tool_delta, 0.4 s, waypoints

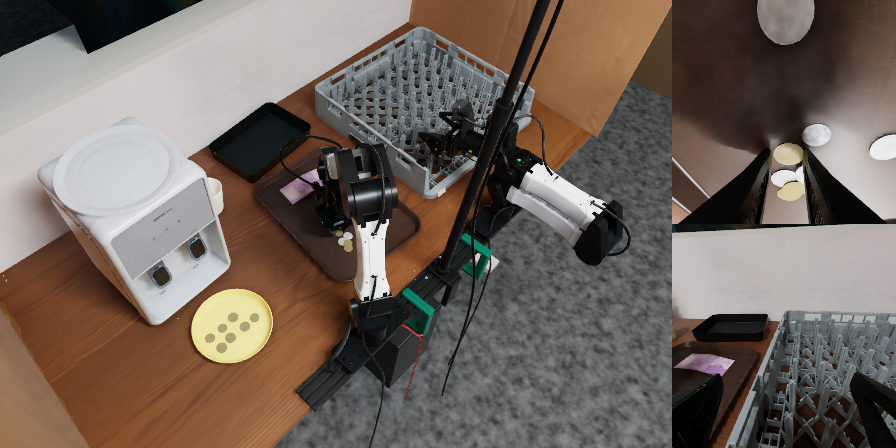R 259 946 1023, -78 8 63, 63 2 78, 93. L 15 1116 811, 2 100 -1, 90 -1 43, 23. Camera 1134, 1 80 60, 100 -1 0

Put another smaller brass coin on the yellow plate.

R500500500500500500500 L509499468498511499495
